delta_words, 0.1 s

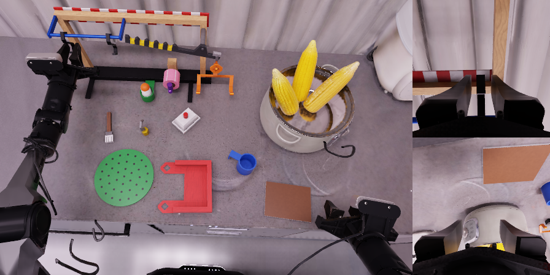R 328 625 98, 5 73 68, -99 -8 15, 53. L -352 564 510, 1 -3 100, -100 -1 1, 23. Camera 772, 2 91 40, 100 -2 0

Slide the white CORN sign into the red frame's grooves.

R left 17 down 37 away 51 tipnear 10 tipleft 1 open 7 L left 1 down 5 near 15 tipnear 1 open 1
